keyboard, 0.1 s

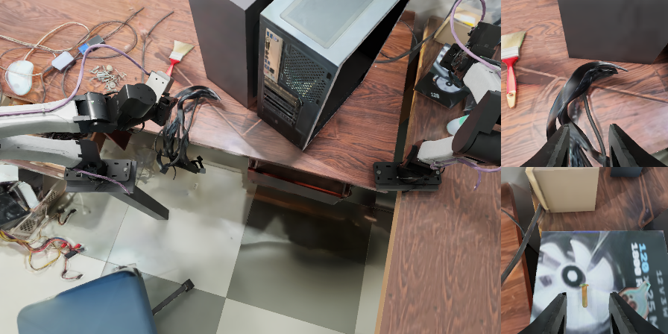R 625 832 606, 40 69 60, 84 -1 -55, 29. L -232 807 461, 43 63 65, 83 0 -56, 26. Camera 979, -1 95 30, 100 1 0

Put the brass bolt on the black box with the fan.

R> a3 r14 s12
